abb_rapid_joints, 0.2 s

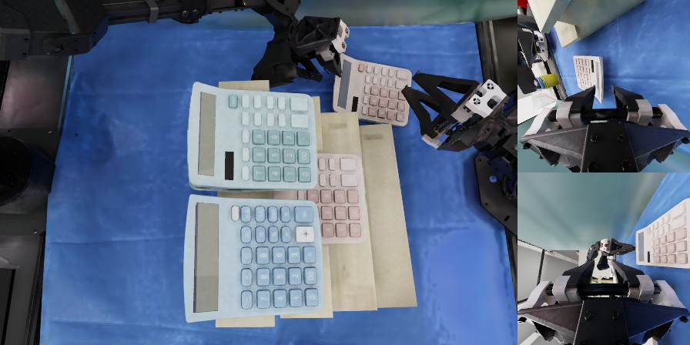R joints 9 4 83 54 -88 88, 123 -222 152, 69 72 2, 1 2 -100, 38. L joints 30 39 -12 -47 45 161, 207 -97 50, -23 -59 -77, 12 77 -63, 36. Camera -142 5 680, 24 4 -97, 1 -100 -4
T_ROB_R: MoveAbsJ [9.3,4.5,83.1,54.5,-88.1,87.9], vmax, fine, tool0;
T_ROB_R: g_MoveTo 37.9;
T_ROB_L: MoveAbsJ [30.4,38.9,-12.0,-46.6,45.3,160.7], vmax, fine, tool0;
T_ROB_L: g_MoveTo 36.0;

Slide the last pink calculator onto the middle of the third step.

T_ROB_R: MoveAbsJ [9.3,4.8,83.1,54.7,-87.9,88.0], vmax, fine, tool0;
T_ROB_L: MoveAbsJ [30.7,38.9,-13.0,-46.5,45.1,160.5], vmax, fine, tool0;
